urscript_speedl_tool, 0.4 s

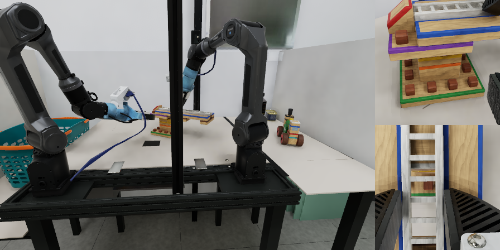R -45 180 823, -35 92 16, 43 1 90, 31. L -185 199 754, 56 28 78, 81 0 -59, 95. Camera 318, 0 31 95, 100 0 0

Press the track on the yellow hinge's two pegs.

speedl(in_tool([-0.001, -0.015, 0.011, 0.02, 0.00, -0.02]), a=5) # right
rq_move(255) # right
speedl(in_tool([0.000, 0.000, 0.000, 0.00, 0.00, 0.00]), a=5) # left
rq_move(0) # left
